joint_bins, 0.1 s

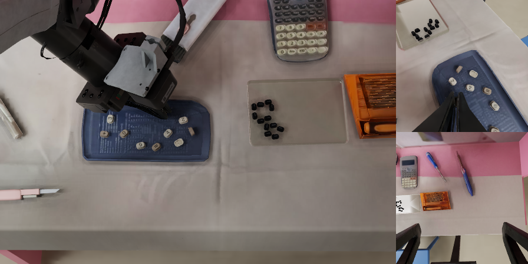R joints -14 77 98 -83 -7 -11, 278 -359 303, 48 1 -87, -1 -100 -2, 98. L joints -19 125 85 -57 45 101, 313 72 26, -32 -64 -70, -89 46 -1, 6. Camera -6 -1 835, 34 3 -94, 1 -100 -3

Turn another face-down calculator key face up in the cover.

128 128 128 128 128 128 255 119 117 121 137 100 100 3
